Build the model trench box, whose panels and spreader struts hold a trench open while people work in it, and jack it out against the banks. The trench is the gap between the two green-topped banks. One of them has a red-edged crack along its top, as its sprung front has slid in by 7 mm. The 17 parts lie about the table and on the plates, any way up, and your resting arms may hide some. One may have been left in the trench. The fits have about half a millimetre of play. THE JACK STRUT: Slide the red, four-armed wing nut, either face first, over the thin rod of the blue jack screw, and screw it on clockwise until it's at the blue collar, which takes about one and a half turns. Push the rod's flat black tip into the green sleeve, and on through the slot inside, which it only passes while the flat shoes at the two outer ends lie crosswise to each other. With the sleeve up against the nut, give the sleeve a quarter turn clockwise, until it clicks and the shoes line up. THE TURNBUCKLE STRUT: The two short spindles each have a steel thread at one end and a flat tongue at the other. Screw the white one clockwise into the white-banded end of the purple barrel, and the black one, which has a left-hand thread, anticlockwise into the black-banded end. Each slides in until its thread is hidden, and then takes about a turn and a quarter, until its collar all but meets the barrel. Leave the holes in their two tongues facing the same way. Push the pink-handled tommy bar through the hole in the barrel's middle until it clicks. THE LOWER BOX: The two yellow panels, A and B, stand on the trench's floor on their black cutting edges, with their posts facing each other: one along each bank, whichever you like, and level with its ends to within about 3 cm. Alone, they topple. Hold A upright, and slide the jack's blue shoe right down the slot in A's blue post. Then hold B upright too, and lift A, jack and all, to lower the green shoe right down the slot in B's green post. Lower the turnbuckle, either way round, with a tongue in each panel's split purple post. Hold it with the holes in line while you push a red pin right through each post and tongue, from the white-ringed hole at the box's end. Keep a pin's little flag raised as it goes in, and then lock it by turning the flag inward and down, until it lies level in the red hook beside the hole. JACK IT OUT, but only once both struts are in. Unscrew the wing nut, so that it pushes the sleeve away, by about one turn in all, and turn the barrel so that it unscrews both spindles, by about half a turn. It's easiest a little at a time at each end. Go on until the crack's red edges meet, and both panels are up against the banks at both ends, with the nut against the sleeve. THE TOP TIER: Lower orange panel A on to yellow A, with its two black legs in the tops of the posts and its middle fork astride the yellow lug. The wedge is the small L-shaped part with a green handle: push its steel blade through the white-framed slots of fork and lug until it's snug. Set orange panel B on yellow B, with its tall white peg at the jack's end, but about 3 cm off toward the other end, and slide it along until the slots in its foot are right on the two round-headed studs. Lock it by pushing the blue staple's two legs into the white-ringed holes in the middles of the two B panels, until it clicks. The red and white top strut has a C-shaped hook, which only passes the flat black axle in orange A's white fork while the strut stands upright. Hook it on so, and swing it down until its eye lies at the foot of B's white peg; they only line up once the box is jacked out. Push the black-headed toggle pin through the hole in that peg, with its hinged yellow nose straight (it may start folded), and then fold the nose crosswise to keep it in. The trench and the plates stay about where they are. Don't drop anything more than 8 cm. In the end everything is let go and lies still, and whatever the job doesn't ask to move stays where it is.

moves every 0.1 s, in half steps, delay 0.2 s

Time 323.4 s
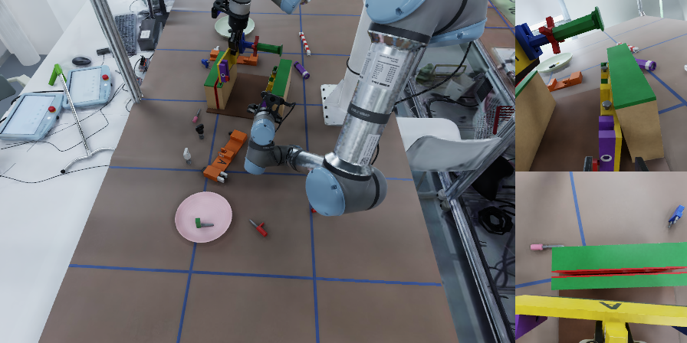C555 R476698543481598504527501596021 L508729495504548588594529480045

R498514504504490506490
R498514502504492506490
R500512502502494504490
R500510502
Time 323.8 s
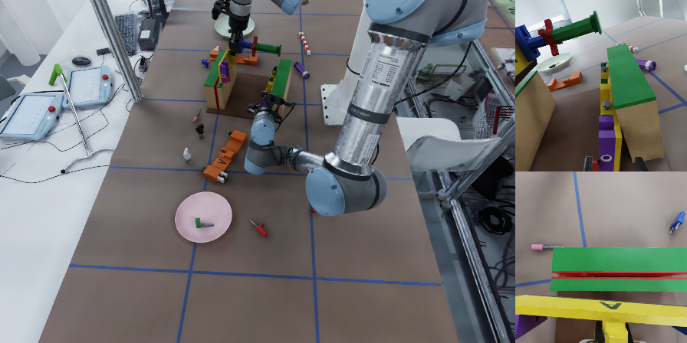C555 R475699543479598505523500597021 L508729495504548588594529480045

R502508502
R502506502
R502506502
R502506502
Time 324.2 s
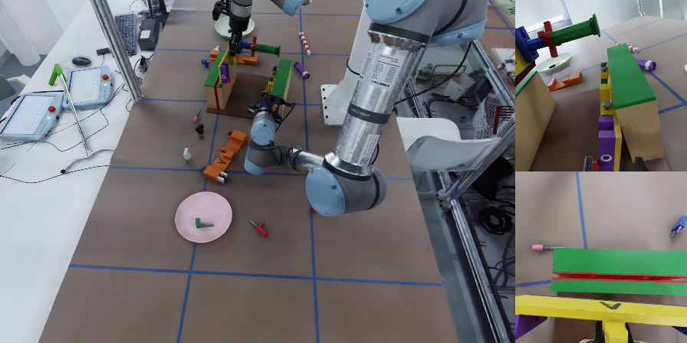C555 R475699543477597505521500598021 L508729495504548588594529480045

R502504502
hold
hold
hold
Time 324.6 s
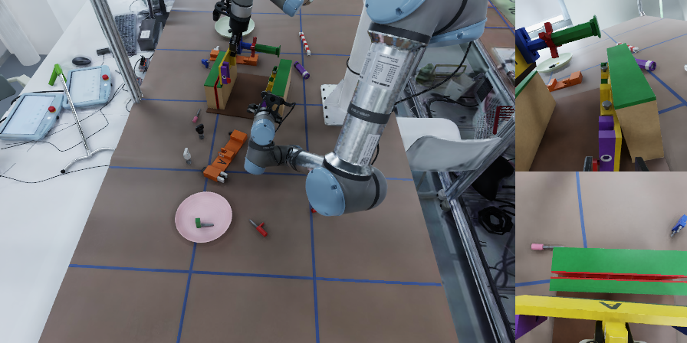C555 R475700543477597505521500598021 L508729495504548588594529480045

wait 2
L501506512
L501512522
L501516532
L500520536
L500520536
L499518532
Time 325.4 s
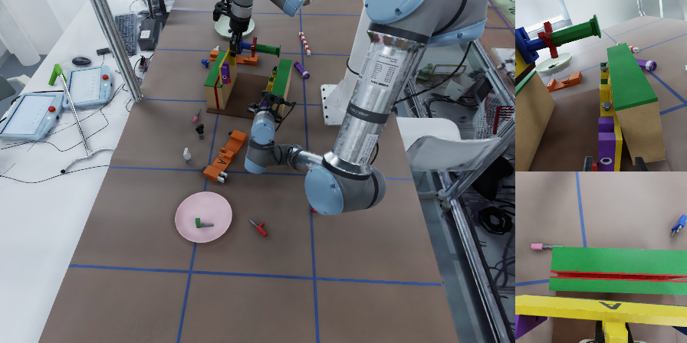C555 R475700543477597505521500598021 L508730497504548588594529480045

L501518530
L501516528
L501516526
L501514524
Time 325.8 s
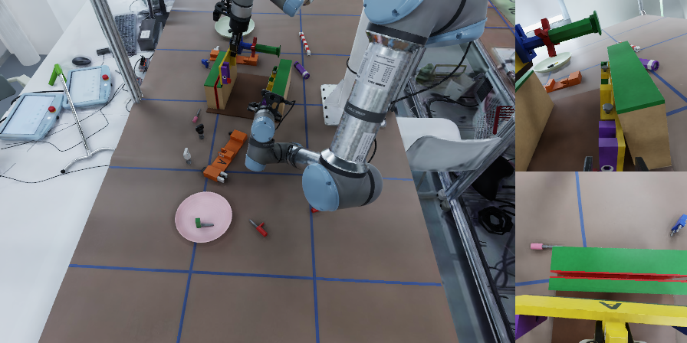C555 R475700543477597505521500598021 L508732500504548588594529480045

L499514522
L499512520
L499512520
L501510518
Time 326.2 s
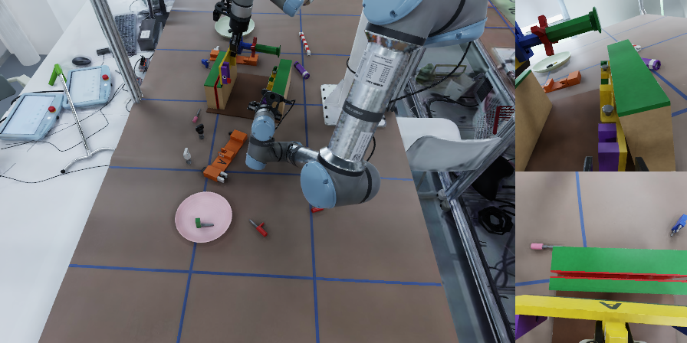C555 R475700543477597505521500598021 L508733503504548588594529480045

L501508514
L501508512
L501508512
L501506512
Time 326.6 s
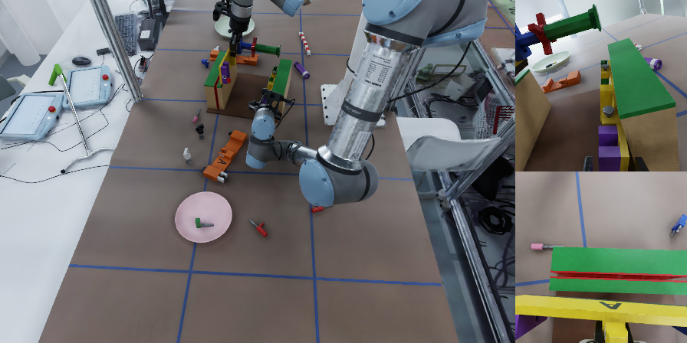C555 R475700543477597505521500598021 L508735505504548588594529480045

L501506512
L500506510502500500500
L500506510
L500506508
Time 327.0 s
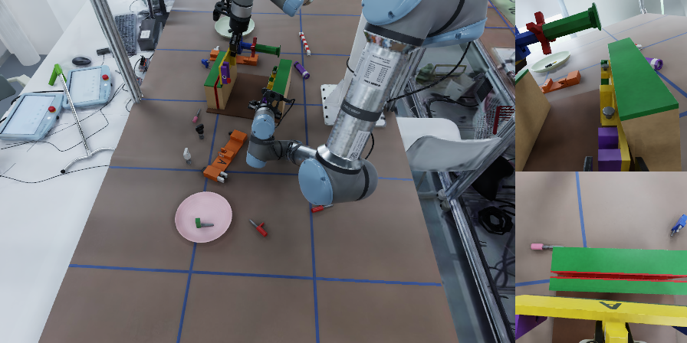C555 R475700543477597505521500598021 L509735506504548588594529480045

L500504508
L500504508
L500504508
L500504508
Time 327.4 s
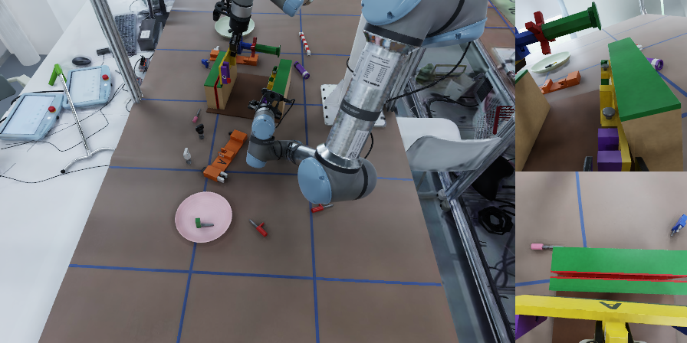C555 R475700543477597505521500598021 L509736507504548588594529480045

L500504508
L500504508
L500504506
L500504506
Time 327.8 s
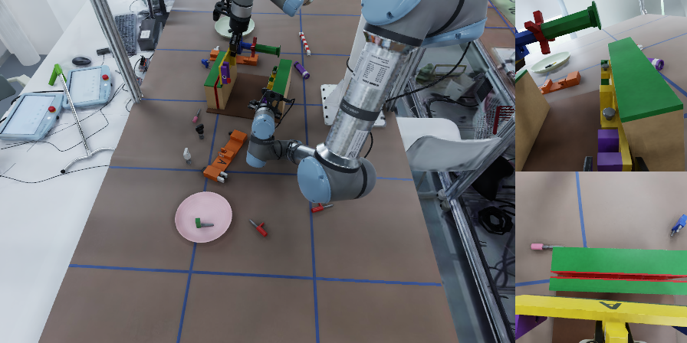C555 R475700543477597505521500598021 L509736508504547588594529480045

L500504508
L500504506500500500460
L500502506500500500460
L498502504500500500460
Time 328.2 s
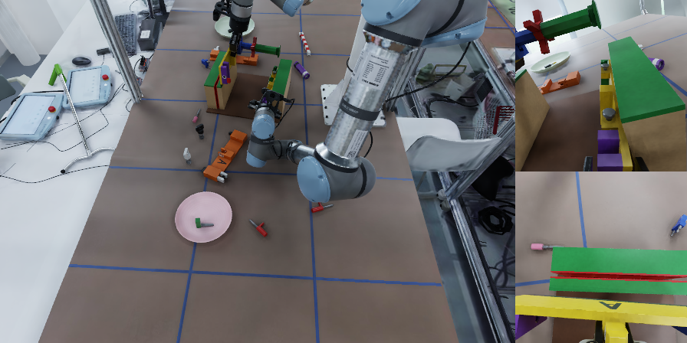C555 R475700543477597505521500598021 L509737509504547588594529480045

hold
L498500502500500500462
L500502500500500498469
L500502500500500498469
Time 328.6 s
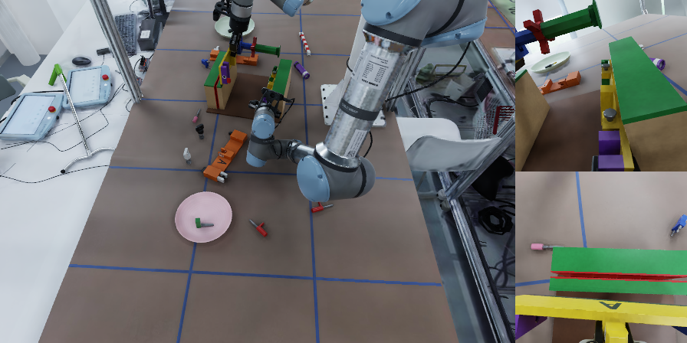C555 R475700543477597505521500598021 L509737509504547588594529480031

L500502500500500498469
hold
hold
hold
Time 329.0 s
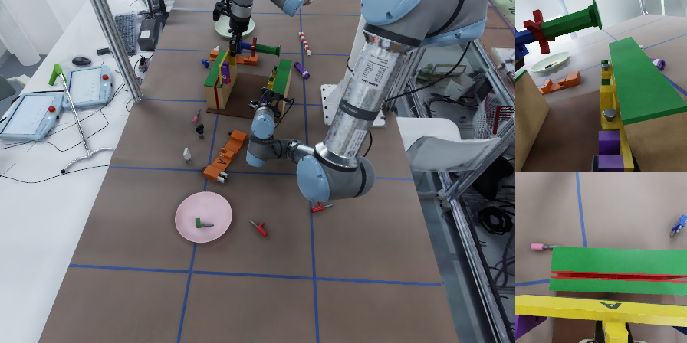C555 R475700543477597505521500598021 L509737509504547588594529480031

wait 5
R500506502502496498490 L500500500498500498490
R502512504504492496490 L500498500498500494490
R502524504504492496490 L502498500497500488490
R502534504502494496490 L502498500497500482490
R500538502 L504496500495500478490
R500542502 L504496500495500478490
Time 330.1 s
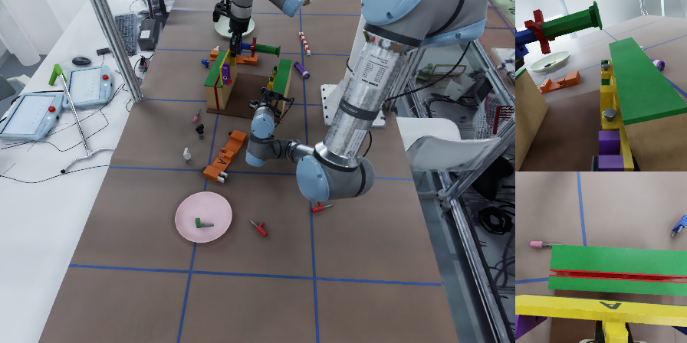C555 R475701543478597505519499598021 L509737509505548588594527480031

R498540502 L502498500495500480490
R498538502 L502498500497500482490
R496536502 L502498500497500484490
R496532502 L502498500497502486490
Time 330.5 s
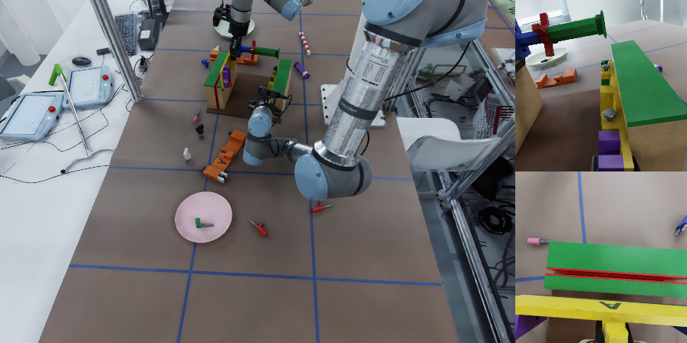C555 R475705544479598505518499598021 L509737509509549587596518480031

R496530502 L502498500497502488490
R498526502 L500498500497502488490
R498524502 L500500500498500490490
R498522502 L500500500500500492490
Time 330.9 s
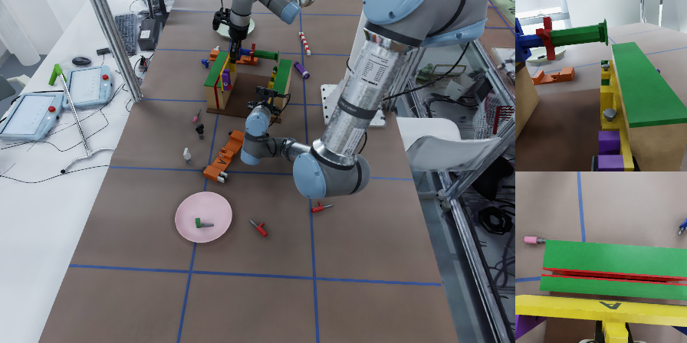C555 R474709544479598505517499598021 L510737509512549586597511480031

R498520500 L500500500500500492490
R498518500 L500500500500500494490
R498518500
R498516502 L500500500500500496490
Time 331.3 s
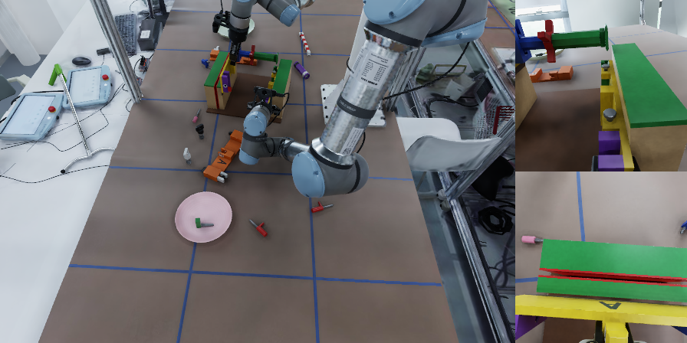C555 R474711544479598505517499598021 L510737509514549586598508479031

R498516502
R498514502 L500500500500500496490
R498512502
R498512502
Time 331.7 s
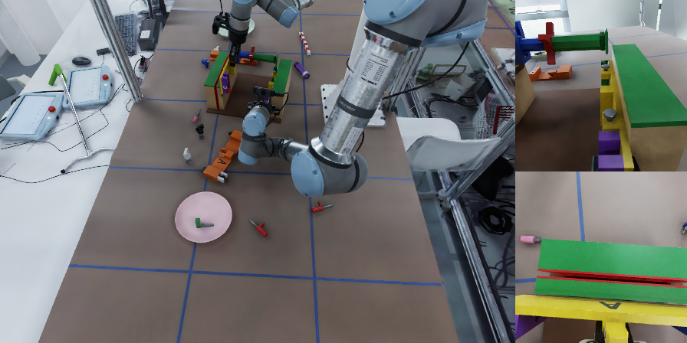C555 R474713544479598505517499598021 L510737509516549586598505479031

R500512502 L500500502498500498490
R500512502
R500512502 L500500500498500496490
R500512500
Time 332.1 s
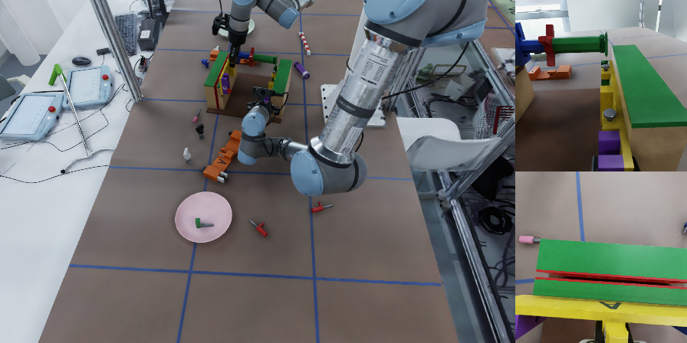C555 R473714544479598505517499598021 L510737509516549586598504479031

R500510500
R500508500 L500502500
R500506502 L500506500500500496490
R500504502 L500506500
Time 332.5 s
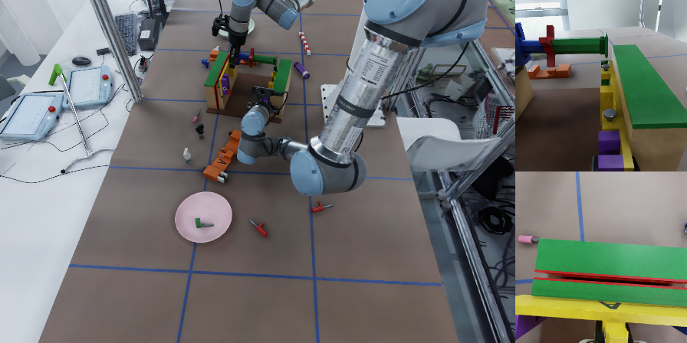C555 R473715544479598505517499598021 L510737509517549585598502479031

L500506500
L500506500
L500504500
L502504500
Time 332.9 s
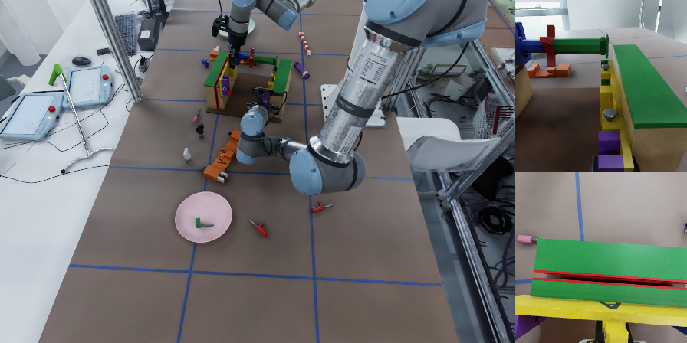C555 R473715544479598505517498598021 L510737509518549585598501479031

L502504500
L502504500
L502504498
L502504500
L502504498
L502504500
R500502500 L502504500
L502504500
R500506500 L502504500
R500508502 L502504500
R500508502502500498490 L502504500
R500508502 L502504498
R500508502 L502504498
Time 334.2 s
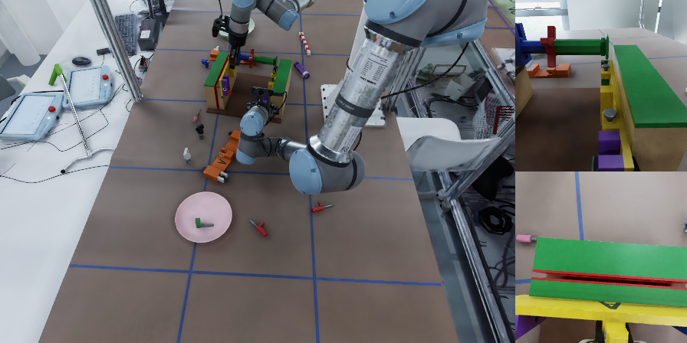C555 R473716544479598505517498598021 L510737509518549585598501479031

R500506500 L502504498
R500506498 L502504500
R500506496 L502504500
R500506496 L502504500
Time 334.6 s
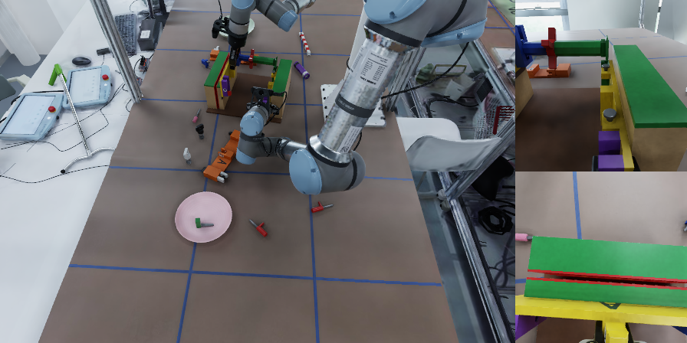C555 R473717545480598506518497598021 L510737509518549585598501479031

R500506496 L502504500
R500506496 L502504498
R500506498 L502504500
R498506498 L502504500
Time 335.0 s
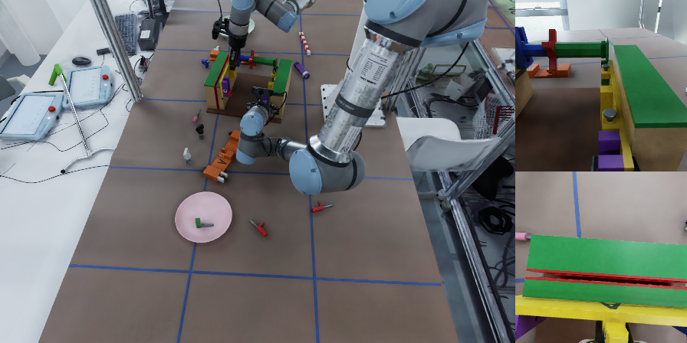C555 R473718545480598506518497598021 L510737509518549585598501479031

R498508498 L502504500
R498506500 L502504500
R500508500 L502504500
R500508500 L502504498
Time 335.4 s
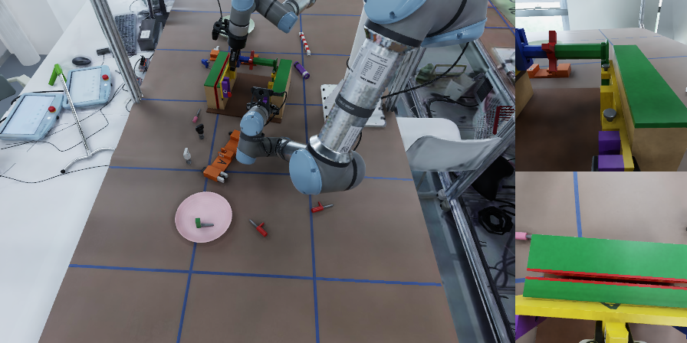C555 R473719544480598506517497598021 L510737509518549585598501479031

R500508500 L502504498
R500508500 L502504500
R500508500 L502504500
R500510500 L502504500
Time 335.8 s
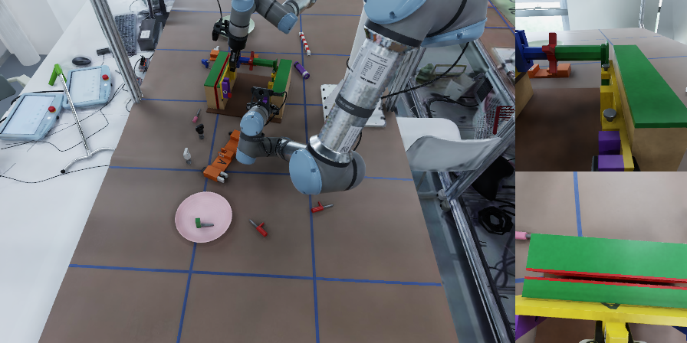C555 R473720544480598506517498598021 L510737509518549585598501479031

R500510502 L502504500
R500510502 L502504500
R500510502 L502504498
R498510500 L502504500
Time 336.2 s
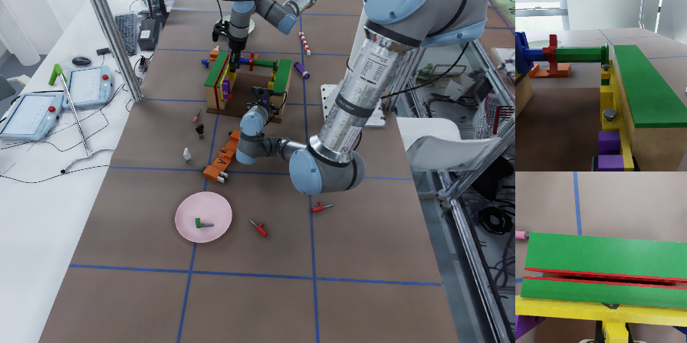C555 R473720544480598506517498598021 L510737509518549585598501479031

R500510500 L502504500
R500508500 L502504500
R500506500 L502504500
L502504498
